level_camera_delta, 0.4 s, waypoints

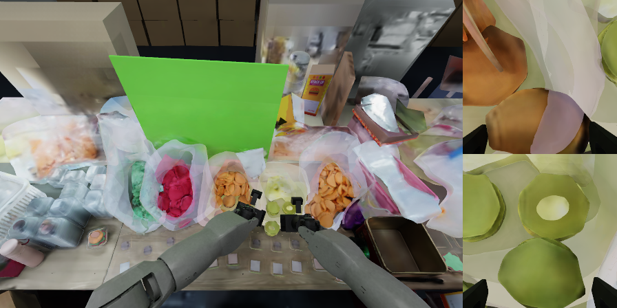R 268 899 346, -2 87 49, 100 2 1, 81. L 91 903 384, 18 87 46, 92 2 -40, 79. Base. Camera 943, 0 78 63, 100 0 0

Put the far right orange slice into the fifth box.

R500500500500500500501 L502498502500500500501 B500500500
